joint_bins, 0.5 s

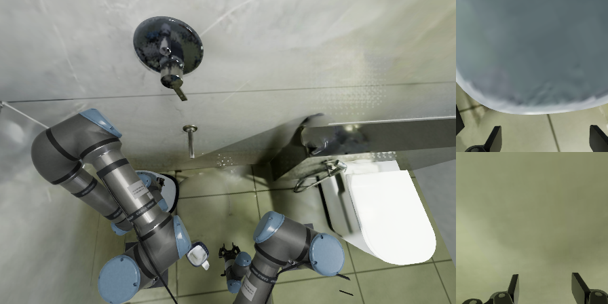R joints 60 -198 -105 4 74 -26, -27 -47 46, 54 0 -84, 0 100 0, 56. L joints -59 -163 -141 34 90 -42, 312 334 313, 0 -1 -100, 96 -28 0, 87. Camera 121 26 1457, 34 -9 -94, -9 -99 6

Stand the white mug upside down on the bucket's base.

128 128 128 128 128 128 162 125 149 117 114 130 130 254
